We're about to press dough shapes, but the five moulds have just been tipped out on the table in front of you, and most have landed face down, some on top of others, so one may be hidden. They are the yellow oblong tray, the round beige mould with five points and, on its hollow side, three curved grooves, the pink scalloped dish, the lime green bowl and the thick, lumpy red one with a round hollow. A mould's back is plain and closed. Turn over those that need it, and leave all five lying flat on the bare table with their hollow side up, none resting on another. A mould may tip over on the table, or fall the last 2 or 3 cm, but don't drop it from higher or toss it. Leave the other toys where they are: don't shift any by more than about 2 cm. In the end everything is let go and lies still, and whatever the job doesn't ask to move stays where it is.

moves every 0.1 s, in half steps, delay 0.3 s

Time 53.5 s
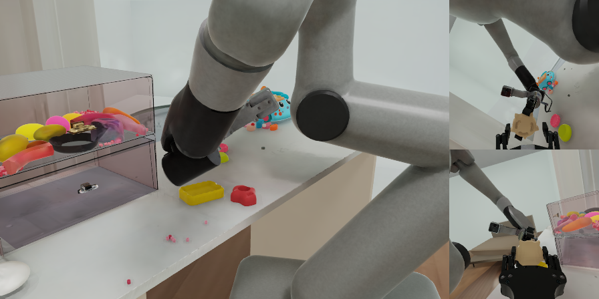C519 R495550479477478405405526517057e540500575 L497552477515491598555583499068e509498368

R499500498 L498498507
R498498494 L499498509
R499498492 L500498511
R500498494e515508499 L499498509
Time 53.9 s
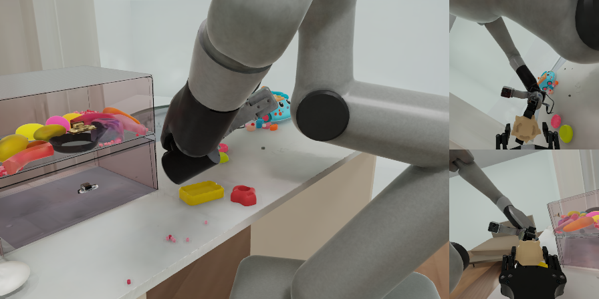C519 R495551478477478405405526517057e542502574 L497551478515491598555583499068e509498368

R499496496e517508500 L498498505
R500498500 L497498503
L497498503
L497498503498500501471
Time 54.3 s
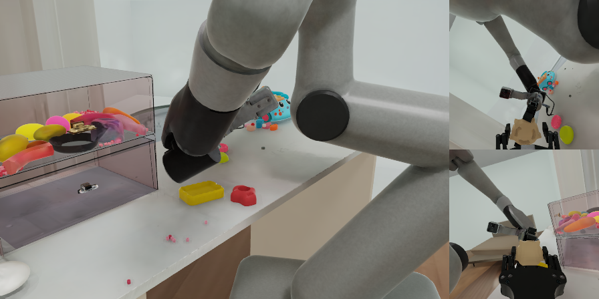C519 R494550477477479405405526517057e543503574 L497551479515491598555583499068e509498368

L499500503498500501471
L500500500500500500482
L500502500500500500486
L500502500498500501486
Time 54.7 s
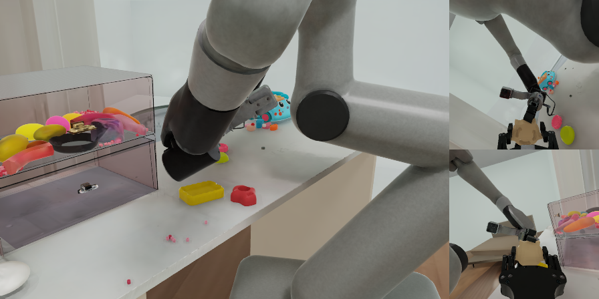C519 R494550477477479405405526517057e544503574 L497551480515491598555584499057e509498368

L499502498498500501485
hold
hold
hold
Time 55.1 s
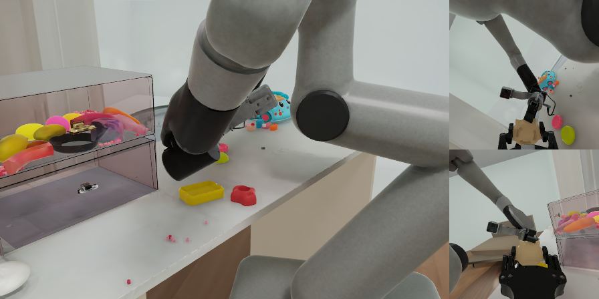C519 R494550477477479405405526517057e544503574 L497551480515492598555584499055e509498368

hold
R499500498500500500514
R499500498500500500514
R500500500500500500511
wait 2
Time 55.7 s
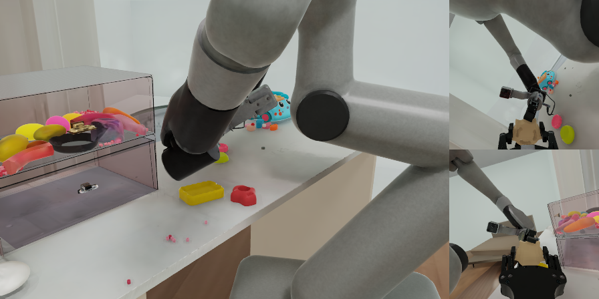C519 R495550477477478405405526517067e544503574 L497551480515492599555584498055e509498368

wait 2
R500502506 L500500496
R502502512 L500500489
R503506520 L497502482
R505508526 L497504474
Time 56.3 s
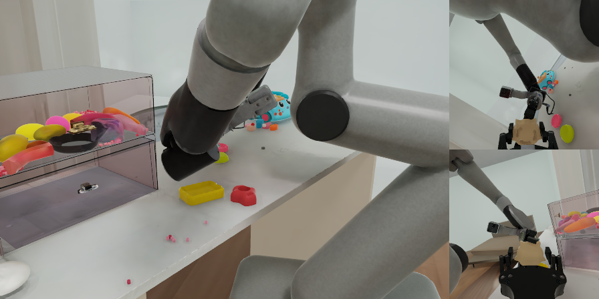C519 R495550477478478405405526516069e544503574 L496551480515492599554584498055e509498368

R503516525512504493500 L504514475492506507490
R501524521523506487500e528472536 L510522481485512516490
R503516518520504490500e526476531 L507516489488512515490
R501516519519508489500 L507516489488512515490
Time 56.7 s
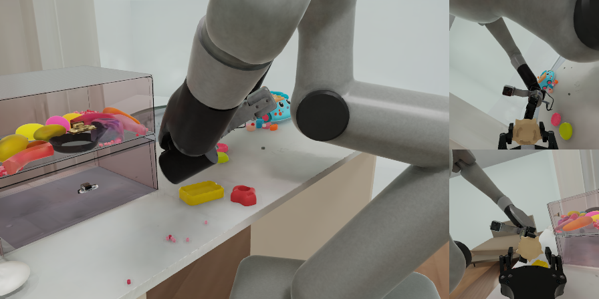C519 R495551480477480405405527518069e545502575 L496552476516493598553584497055e508497367

R503522518522508485500 L512522487483514517490
R502516516517504489500 L509518490487512516490
R502516516518504491500 L510516492488512515490
R502522516523506487500 L512522491485514516490
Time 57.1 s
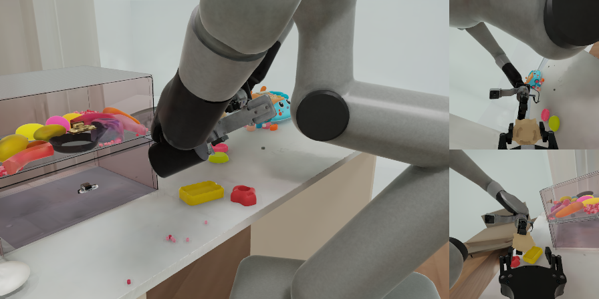C519 R496557484471501404410532528069e550496582 L499557473527508596541589481055e507494365

R501518515519506489500 L507518491487512516490
R501516515520504490500 L508516493487512516490
R502522516523504487500 L514522491485514518490
R499518515517506489500 L510516492488512515490
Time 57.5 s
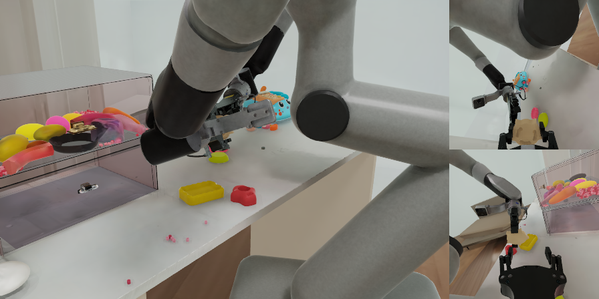C519 R496561487468516407413535536069e552490586 L501561471534521592528591469055e505491364

R500518513518506491500e516488509 L510518492487512516490
R503524514521506488500 L512522491484514519490
R502516512517506489500 L511516494488510515490
R502518512517504489500 L511516494488510515490
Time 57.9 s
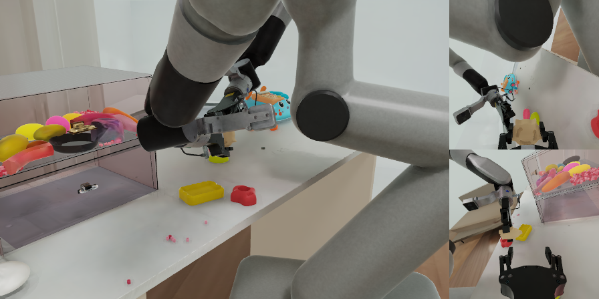C519 R496566490467533412418536545069e554486589 L503566470539535585513589457055e504489363

R501522515521504488500 L514522493485514516490
R500518511518504491500 L511516496488512513490
R500516511516504492500 L509516497488512515490
R500520513519506489500 L511520496487514516490
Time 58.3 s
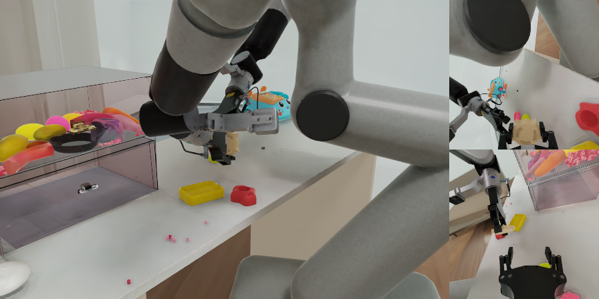C519 R497571493467549419423536553069e555484590 L506571468541549577499585447055e503488363

R500518511517506489500 L512516498488512515490
R500512506515504490500 L512514498488512515490
R500510506517504489500 L512514498488512513490
R499504503516504492500 L511512500488512513490
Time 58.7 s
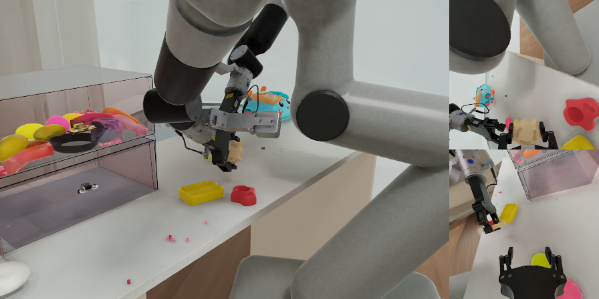C519 R497575495468560427428534560069e555483591 L507575467541559569486579440055e502488364

R496500500509502497500 L507508502493508509490
R497502499514504493500 L505504502490512514490
R498508505525506487500e493514492 L506508498482518521490
R497504499525506487500e487520488 L507504502482520521490e497514514
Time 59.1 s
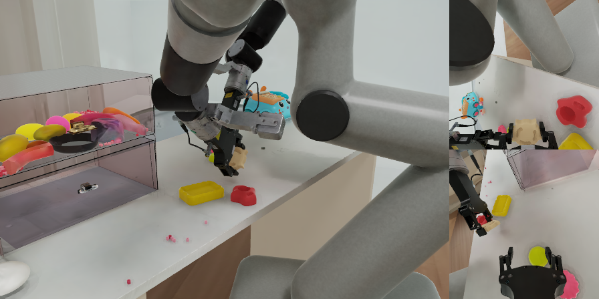C519 R497577497470571436432531566069e554482591 L509578466540569560474571435055e501488365

R501504497522508485500 L507504502482518521490e495518517
R501506497524506485500 L510504503482518521490
R495504498523504487500 L510504505482518521490
R496498495512502493500 L508500505492512512490
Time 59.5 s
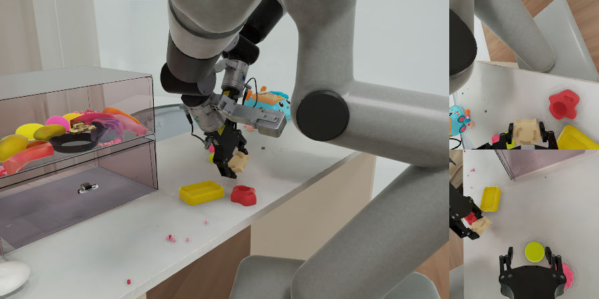C519 R497580499475583451438526575069e551485589 L509581464535582545456557430055e500489367

R497500497512502493500 L508500505493510509490
R499506503518504491500 L504506499485514516490
R495502498514504493500 L508502505488514513490
R497504499514504493500 L508500505490512512490
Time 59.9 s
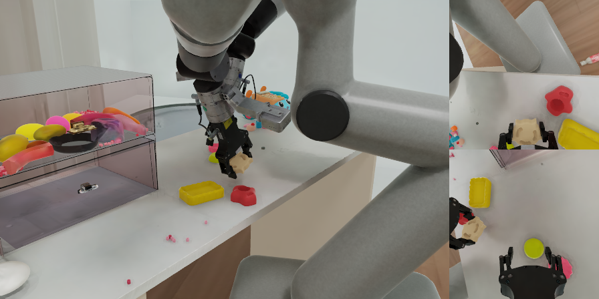C519 R498581500483593466444519581069e546489585 L510582464526591531442541430055e498493372

R497506503518504491500e479528472 L506504500487514516490
R499504498514504491500 L510502503490512512490
R500506496514504491500 L510502503490512512490
R501508502517504489500 L507506502487514516490
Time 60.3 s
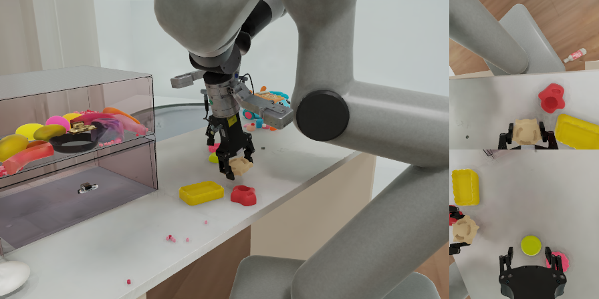C519 R497582501488597479447511584069e541493581 L510583463517597518431525432055e496495377

R497506499515504490500 L508504504488514513490
R494504500516504492500 L508504504488512513490
R496504501518504491500e447492473 L504506500487514516490
R497504499514502493500e443480478 L510504503490512512490
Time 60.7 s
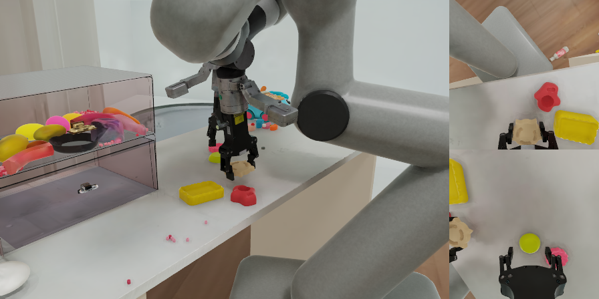C519 R498584501494599489451506587069e537497576 L511584463509599509424513436055e494498382

R489500504508500499500 L507502502495506504490e482496526
R492500503 L507502502e483490513
L496500500
hold
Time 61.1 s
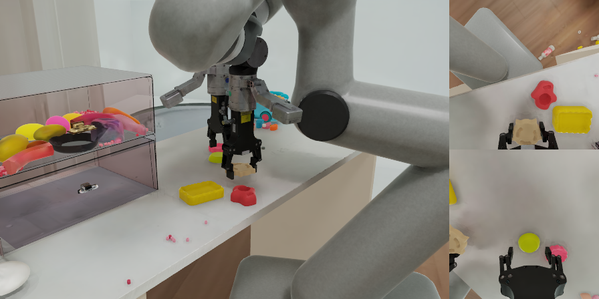C519 R498585501500600500453500588069e529496571 L513585463501600500418501442055e493501389

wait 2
R500504500 L501504502
R500506500500498500500 L501506502
R501508497 L500508500
R504506499e479480501 L502506499e476484515
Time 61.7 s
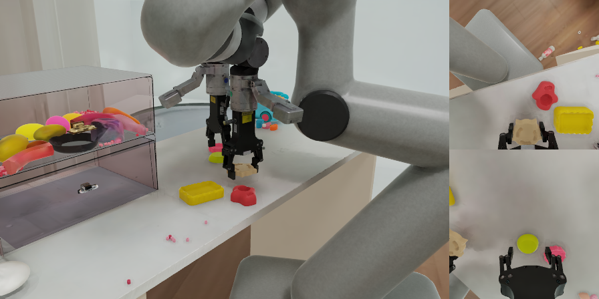C519 R497585501500600501453499588069e527496571 L512585463500600500418501443055e491500390

R504506499499498498500e475476501 L502506499e471480519
R492504503501496502500 L492504501
R496508500 L498506501498502501490
R502506499500498500500 L501504502
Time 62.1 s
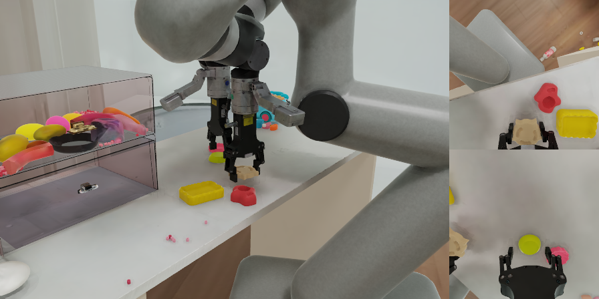C519 R498586501500600500452500588069e526495570 L512587463500600501418501442055e489499391

R504506499e489490500 L500506500e482488515
R504508499e487488499 L499508498e478484517
R496506501 L496506500
R498504501
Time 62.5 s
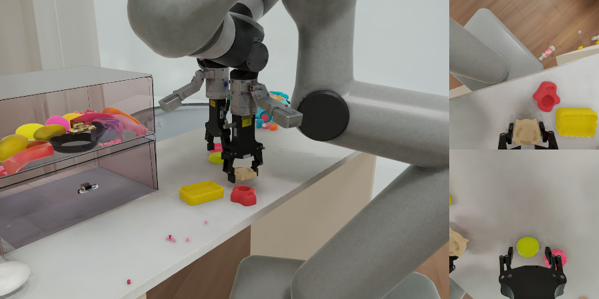C519 R498587501500600500451500587069e524493570 L512588463501600500418500443055e487498393

R500504500 L500504500
R500508500 L500508500e486490514
R502510499 L500508500e483486517
R504506499 L496504501
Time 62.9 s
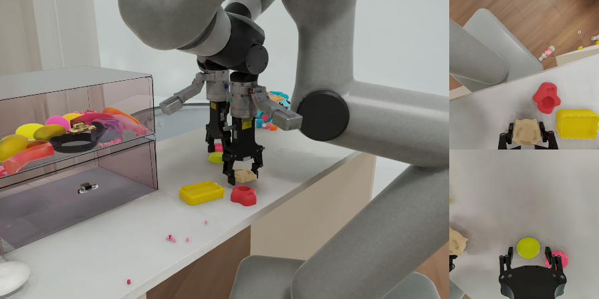C519 R497589501500600501451499587069e523492570 L512589463500600500418500443055e485495395

R504504499
R502504499 L500502500
R502504499500500500468 L500502500500500500514
R501502497500500500468e494494500 L500502500500500500514e491492510
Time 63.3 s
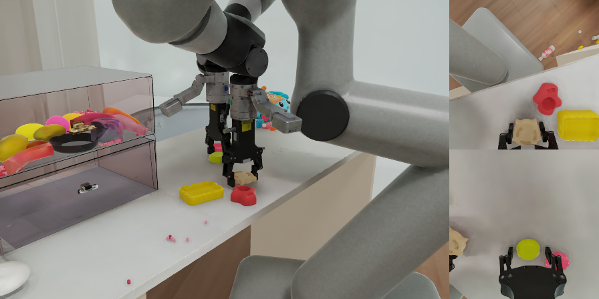C519 R497590501499600501451499587069e523492569 L512590463500600500418500443055e483494397

R504500499499500498479e494494500 L500502500500500500511e491492510
R502500499499498498491
R500500500500498500491
R500500500498500501491
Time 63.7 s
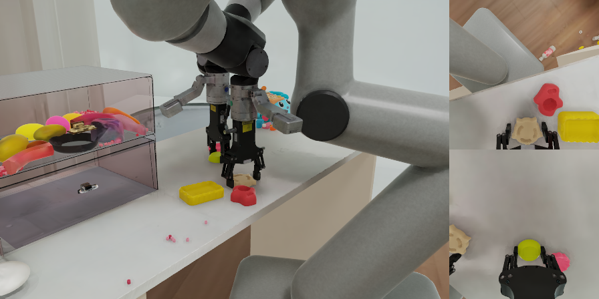C519 R498590501500600501451499587047e522492569 L512590463500600500418500443067e482493397

hold
hold
hold
hold
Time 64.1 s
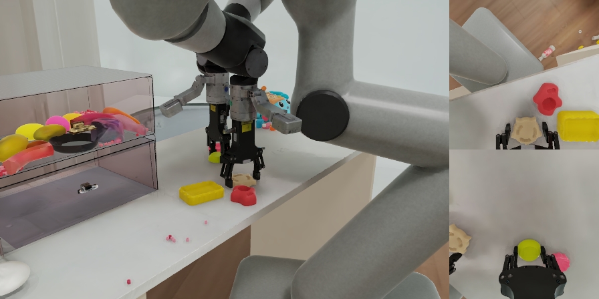C519 R497590501500600500451500587047e522492569 L512590463500600500418500443068e482493398

hold
hold
hold
hold
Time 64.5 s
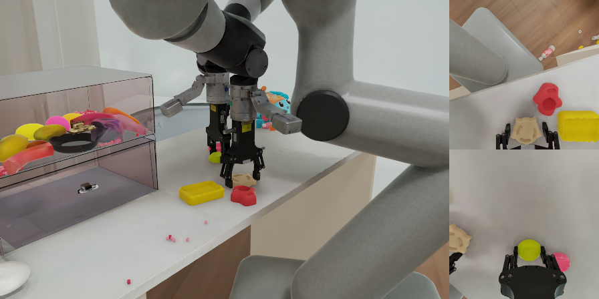C519 R498590501500600500451500587047e522492570 L512590463500600500418500443068e482493398

R498490501 L500488500
R498480501 L500478500
R498464501 L499464503
R497454499 L498456501
R494466496488492509490 L492466507513492495500e483464477
R492480495476486515490 L488480513525484487500e492460450
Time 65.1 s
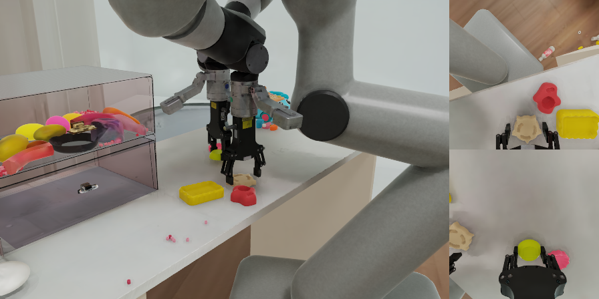C519 R498586501500600500451500587047e523490572 L512586463501600499418500443068e481491396

R500486500473486514490 L479486508527482486500
R504488499473484514490 L483488506526480484500
R503488497473484514490 L484486508526480484500
R504490499473486514490 L484486508527480486500
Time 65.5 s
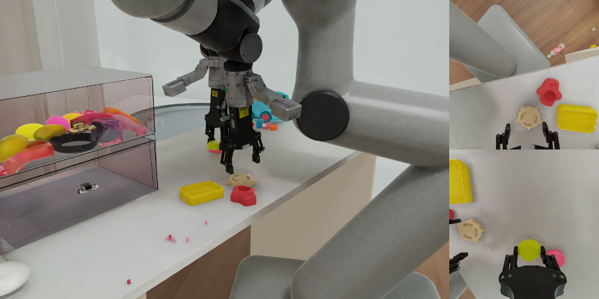C519 R497581499492598485443508582047e528486578 L511581466509599514424516437068e480485389

R499490498473486514490 L486488507526482484500
R500490500475484513490 L488490507526482484500
R499488498475484513490 L481490507524480485500
R499490498475486513490 L485490506524480485500
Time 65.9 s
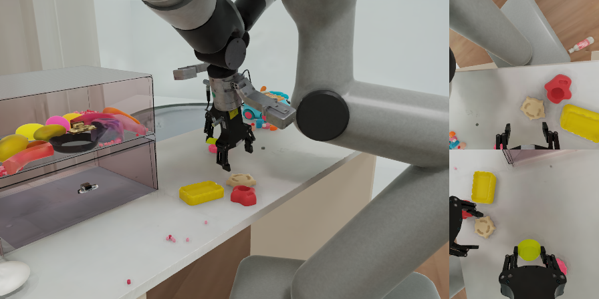C519 R496578497484592465433516573047e536482585 L509578469516593533434536434068e484482378

R496492501476486515490 L483490506524482485500e534500464
R498492501476486515490e532498512 L487492505524482485500
R497494499475486513490e528504507 L488492507526482484500
R499494498473486512490 L487494505526482484500
